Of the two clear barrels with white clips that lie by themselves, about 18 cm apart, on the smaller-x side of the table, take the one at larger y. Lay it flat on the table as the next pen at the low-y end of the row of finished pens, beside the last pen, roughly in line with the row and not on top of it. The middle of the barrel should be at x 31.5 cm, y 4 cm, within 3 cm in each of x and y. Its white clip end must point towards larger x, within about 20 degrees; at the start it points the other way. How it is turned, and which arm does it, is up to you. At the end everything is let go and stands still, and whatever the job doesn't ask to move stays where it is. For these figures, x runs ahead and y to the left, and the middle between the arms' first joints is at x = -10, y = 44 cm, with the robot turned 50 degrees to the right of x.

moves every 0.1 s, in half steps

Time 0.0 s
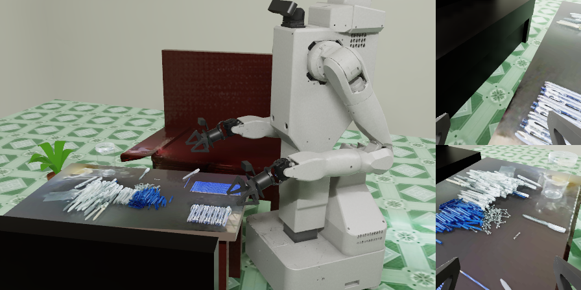C520 R467680742411534470468500595089e618672790 L513687625414539468465500594089e659671686

R498510493513488500494
R495520485525478503494 L501504498
R492526486532472501491 L503504499
R488528493534474500495 L500504500
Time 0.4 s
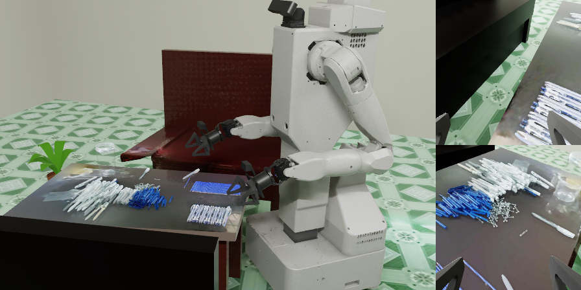C520 R467684738416539463455487588080e612672799 L513687625414539468465500594089e659671686

R488524491535474498492
R491524488534474495495
R491522497534478493492
R489522500534480493495
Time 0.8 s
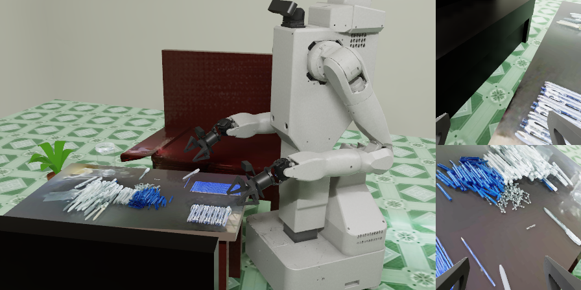C520 R467690735425552459440471574069e600671813 L513687625414539468465500594089e659671686

R490522503536480490492
R489522507536482488495
R486518514536486488491
R486516514535488487494
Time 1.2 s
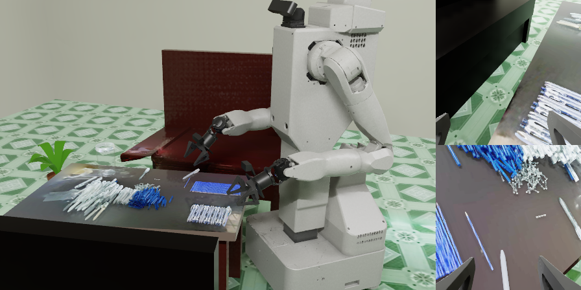C520 R468696735436569465428463558058e586669822 L513687625414539468465500594089e659671686

R488518517536492483491
R486516520536494483494e504548397
R489518519533502480490
R505530510534504470494e525562332
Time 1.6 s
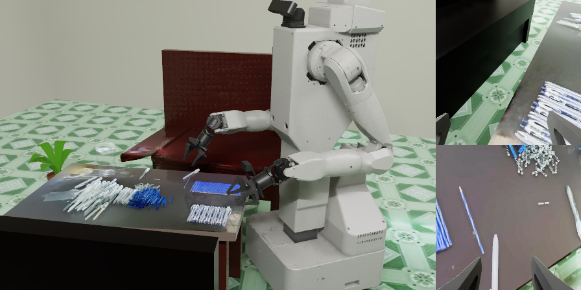C520 R466699738445580477421459546046e582673814 L513687625414539468465500594089e659671686

R503534520540510466490e511554325
R495528530544516467494e495546332
R498520523536514473500e496536354
R501520520532518471495e486526374
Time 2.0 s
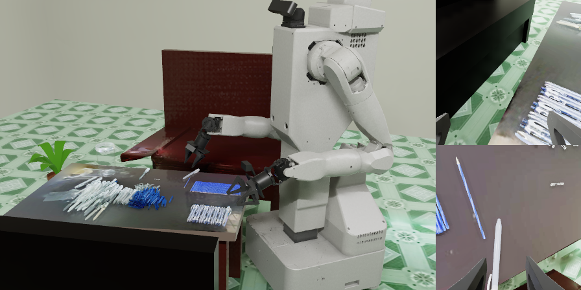C520 R467703742455589494418461541036e583678796 L513687625414539468465500594089e659671686

R503518516529518474495e482518393
R499514515525518479500e478512415
R495506507515512488500e487508431
R494504504512512490500
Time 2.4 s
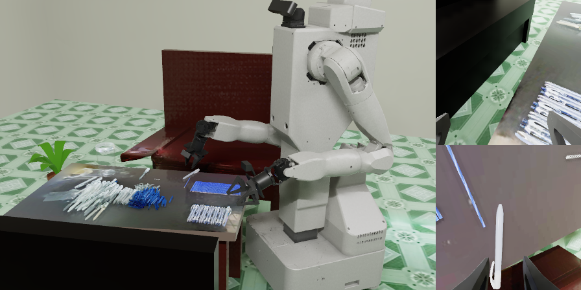C520 R467705745467594512417466544032e581681781 L513687625414539468465500594089e659671686

R498506510516518487500
R495506513515516488500e492502418
R489496507508508496500e503500429
R498500495e508500450
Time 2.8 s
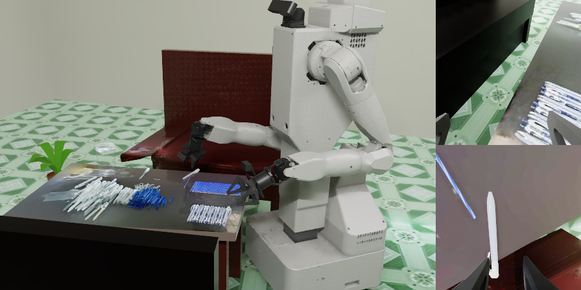C520 R467706747474594522419466548032e579681772 L513687625414539468465500594089e659671686

R502502488
hold
R495498507
R496498505
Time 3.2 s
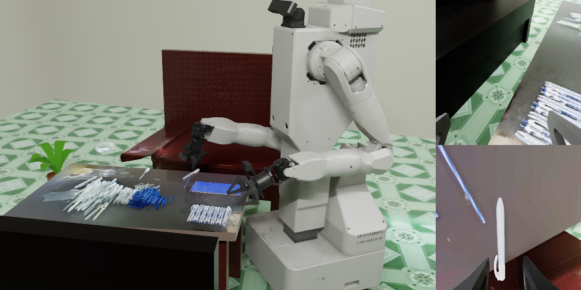C520 R467706746474594521419467548032e580681769 L513687625414539468465500594089e659671686

R497500503
R499500502
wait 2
R501506503497500497500
R503512503496502494500
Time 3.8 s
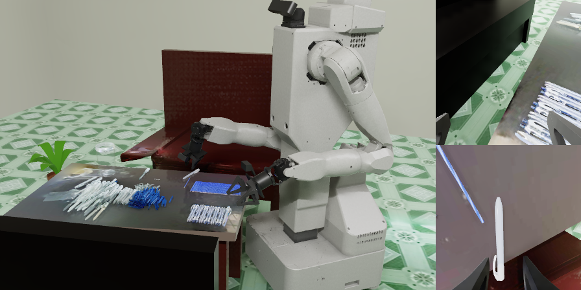C520 R467707746475595521419468548032e579681769 L513687625414539468465500594089e659671686

R505512504496502494500e516496444
R504512501496500494500e521494425
R508514490492500493500e522492416
R512514479492500493500
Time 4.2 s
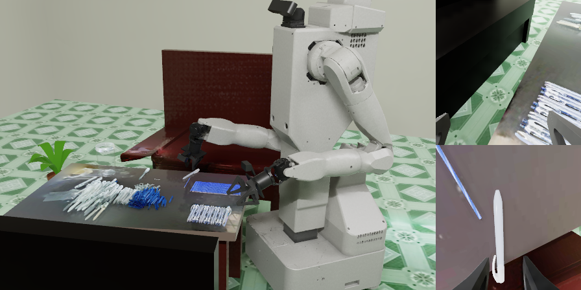C520 R468709749479596519418473550032e582680760 L513687625414539468465500594089e659671686

R506512489496500494500
R501514503498500495500e502494465
R501512504e503494467
R503512492495502496500
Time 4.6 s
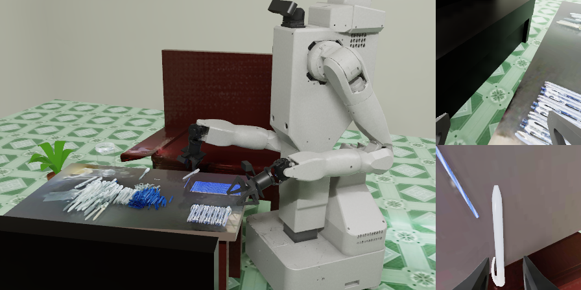C520 R468712749483597518417476550032e582679754 L513687625414539468465500594089e659671686

R505514485495500496500
R501514498
R499514502
R500514500498500499500
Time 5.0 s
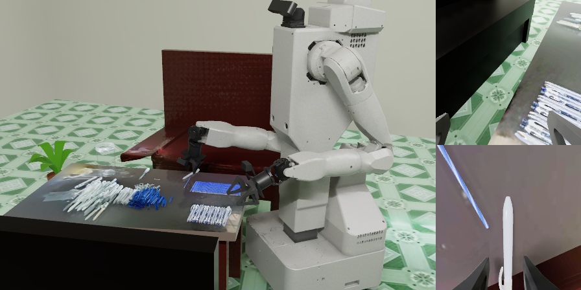C520 R468714748484598516416478550032e582679754 L513687625414539468465500594089e659671686

R500514500
R499514502
R499516502
R499512502
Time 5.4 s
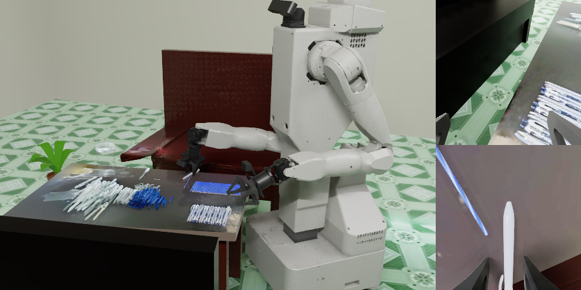C520 R468716748484598515416479550032e582679754 L513687625414539468465500594089e659671686

R501512503
R499514502
R499512502
R500500500
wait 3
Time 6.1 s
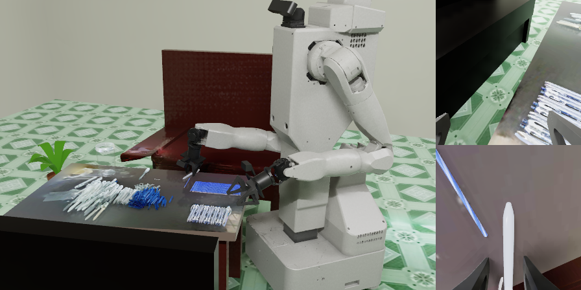C520 R468717748484598515416479551032e582679754 L513687625414539468465500594089e659671686

R500504500500500500468
R500508500500500500468
R501506498500500500482
R500502500500500500493
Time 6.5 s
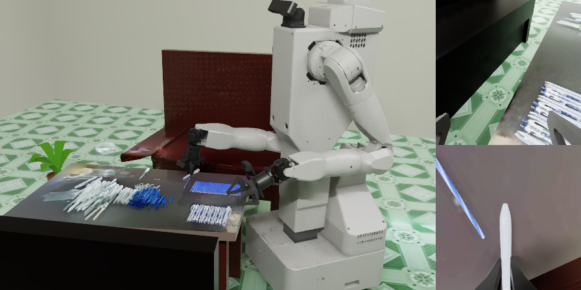C520 R468717748484598515417478551008e582679754 L513687625414539468465500594089e659671686

R503502499498500499493
R503504499498500499493
R503504499
R503504499
R503502499
R503502499
R503488499501498498493
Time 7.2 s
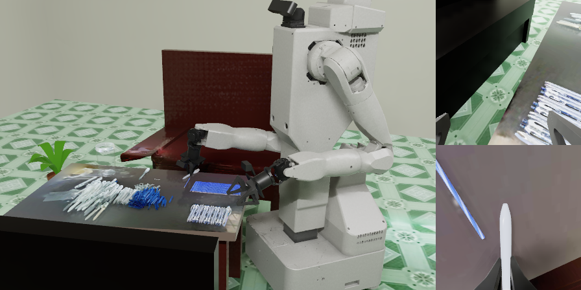C520 R468717748484598515417479551008e582679754 L513687625414539468465500594089e659671686

R503474499
R500458500501482503493
R492446499504466508493
R494448498505460510493
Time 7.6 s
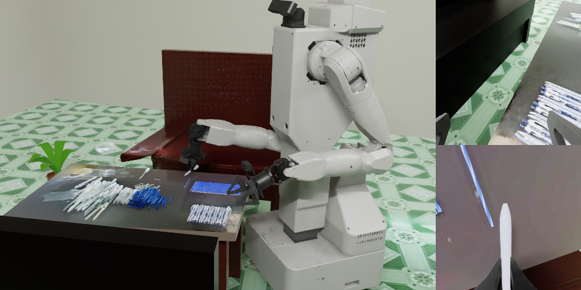C520 R468711747481597512410478537008e582680758 L513687625414539468465500594089e659671686

R496458499507460511493
R497466490504460512493e503506573
R497472486504460512493e500504577
R495480490506460513493
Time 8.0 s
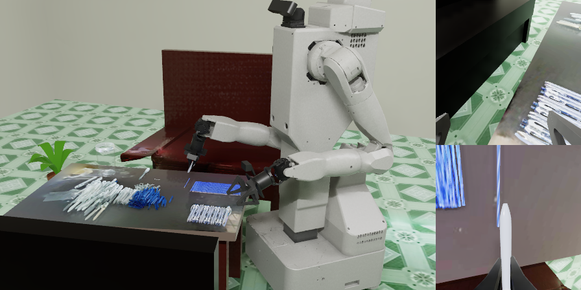C520 R468706743471596506405471510008e583681770 L513687625414539468465500594089e659671686

R494486487505460510493
R497492473502460505493
R498492465501460504493
R494492464501460504493
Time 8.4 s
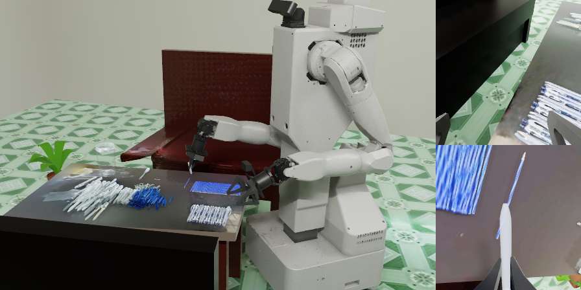C520 R468705737468595498407468483008e582681777 L513687625414539468465500594089e659671686

R494490464501460503493
R494492459501458503493e465498536
R490488456501458503493e462498535
R488490457503458503493
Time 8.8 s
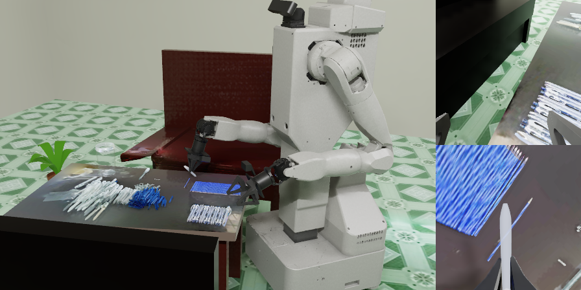C520 R469705728471595488416468456008e577681783 L513687625414539468465500594089e659671686

R489490455502460505493
R489490449501460504493
R492492446501460503493
R488490447501460503493e442492519
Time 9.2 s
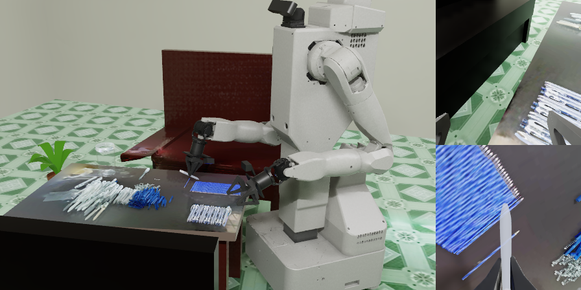C520 R469705717475595480432468434008e570680786 L513687625414539468465500594089e659671686

R488490445501460503493e436490519
R484488450505458504493
R484490451505460504493
R486488444505460504493
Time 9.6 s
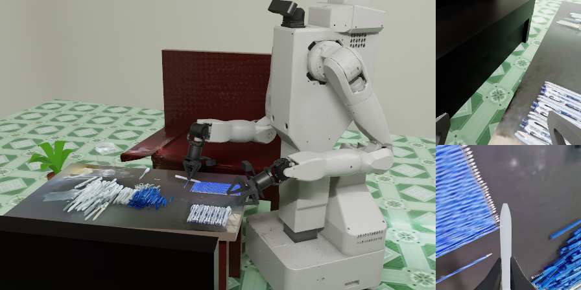C520 R469705706482595475454469416008e559678788 L513687625414539468465500594089e659671686

R490490441506460502493e429486497
R490490441506460502493e423482495
R482486449509460505493
R477486453511462506493
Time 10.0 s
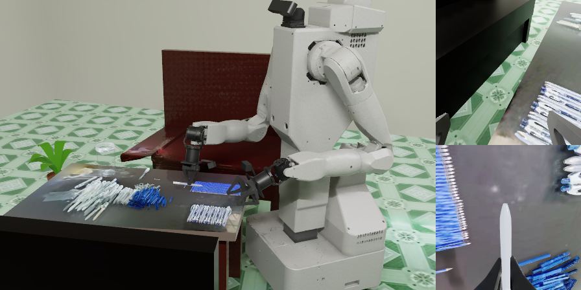C520 R469706695490596475480474406008e547676786 L513687625414539468465500594089e659671686

R484488445509460503493
R490488441509460503493e418470485
R489486443509460505493e409462492
R482484449510458508493
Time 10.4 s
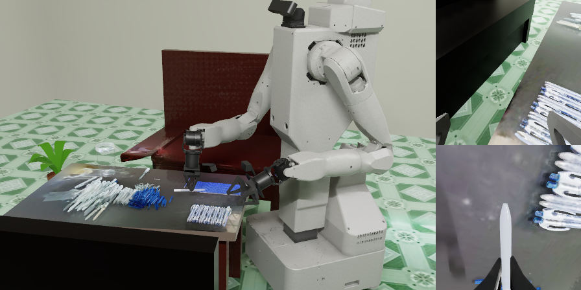C520 R472706682497598479509479403008e534671782 L513687625414539468465500594089e659671686

R468482460511462510493
R478484456511462510493e416454484
R491490448509460510493e413448487
R488488451507456509493e414446486
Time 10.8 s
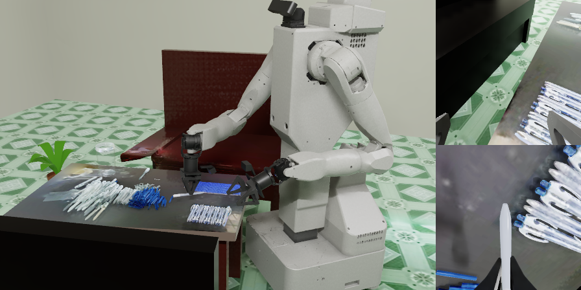C520 R472707674499599484532485406008e523665779 L513687625414539468465500594089e659671686

R471482462509458512493
R467480467508460514493
R483484460507460511493e416432486
R496490458505458508493e391400496
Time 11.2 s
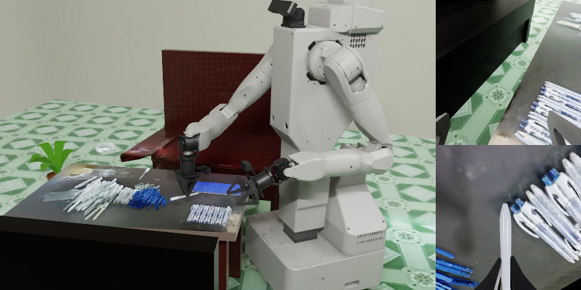C520 R471706667498599488559492420008e510656775 L513687625414539468465500594089e659671686

R490492462505454508493e365362497
R467488473506450513493e350330492
R459492479505444515493e346304480
R465502479505434515493e351288465
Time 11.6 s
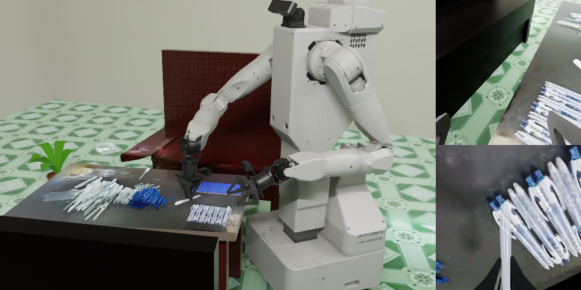C520 R472707661499599488572492431008e497644773 L513687625414539468465500594089e659671686

R468512484508426514493e360282451
R464520493508420514493e374284443
R459524502508414514493e390294439
R455530511508418514493e411322442
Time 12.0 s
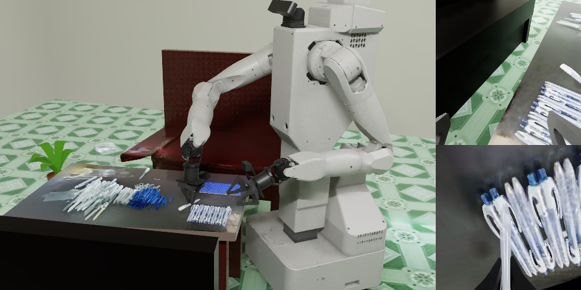C520 R474710657499599486585494447008e487629769 L513687625414539468465500594089e659671686

R455532520509426512493e429352449
R454530528509436510493e449384460
R456522527509454510493e466422471
R462512518507472509493e482456479
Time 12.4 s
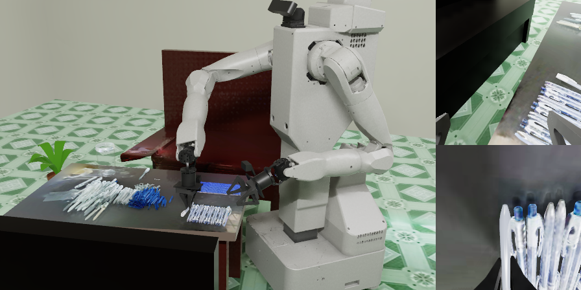C520 R470716661499599489597498474008e481616764 L513687625414539468465500594089e659671686

R475506504504492508493
R496506492
R505512493
R506508496
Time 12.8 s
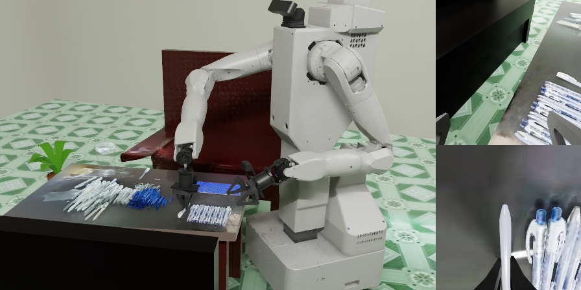C520 R468717660498599490597499475008e480615763 L513687625414539468465500594089e659671686

hold
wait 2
R500502500499498502514
R500502500499498502514
R500502500500498500512
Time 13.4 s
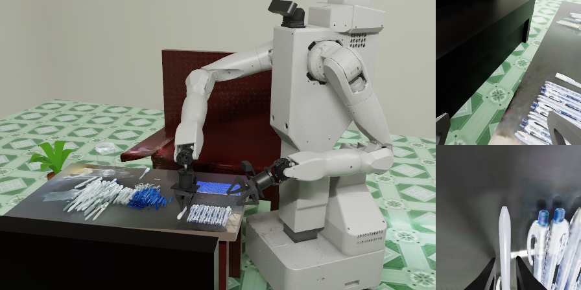C520 R468718660497599489597500475020e480615763 L513687625414539468465500594089e659671686

hold
R501496498
R499496497
hold
R498484499
R500470500
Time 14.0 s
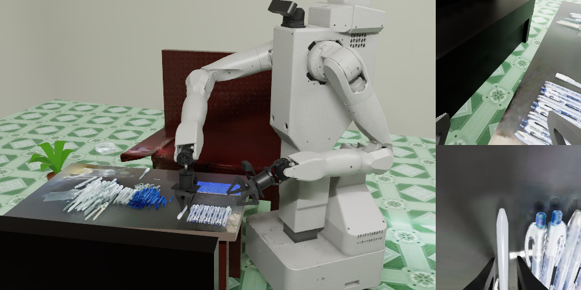C520 R468718660498599490597500476021e480615763 L513687625414539468465500594089e659671686

R496444499497500501505
R494422498496500501506
R489414502495502502523
R487412502494502504520
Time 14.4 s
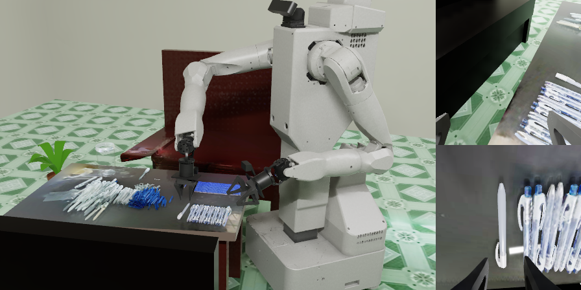C520 R468703659497599487597500476039e477607766 L513687625414539468465500594089e659671686

R492450504497500501511
R497480503
R498500506
R505504504
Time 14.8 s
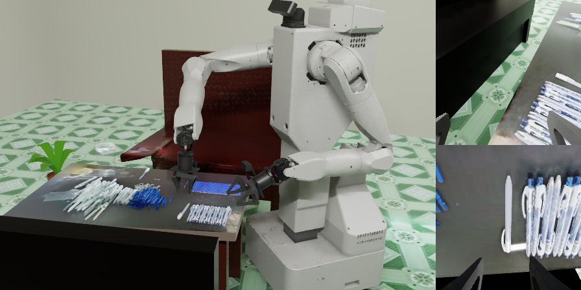C520 R467698660496599486597501476044e476602768 L513687625414539468465500594089e659671686

R504502501
hold
hold
hold
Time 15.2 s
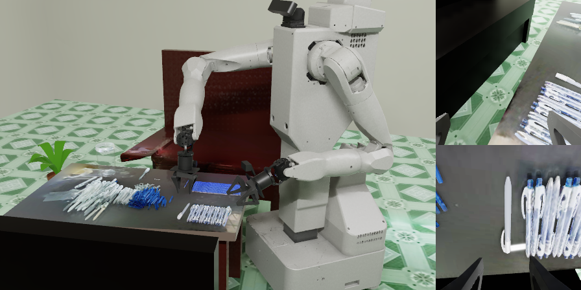C520 R467698660496599486597500476044e476602768 L513687625414539468465500594089e659671686

hold
hold
hold
hold
